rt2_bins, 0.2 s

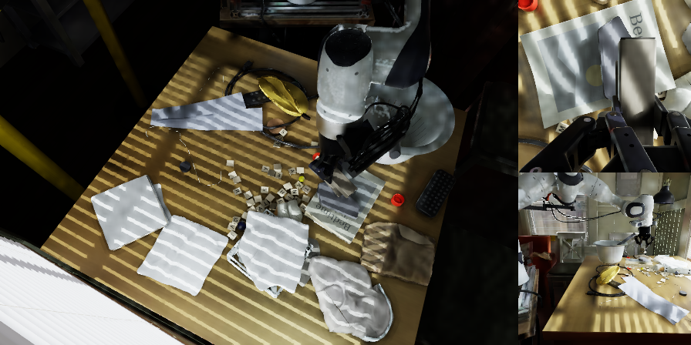R 797 12 137, 15 12 -98, 61 -80 0, 32. Camera 1143 -170 834, -45 1 -89, 1 100 0

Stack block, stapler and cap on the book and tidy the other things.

0 134 140 122 129 127 106 254
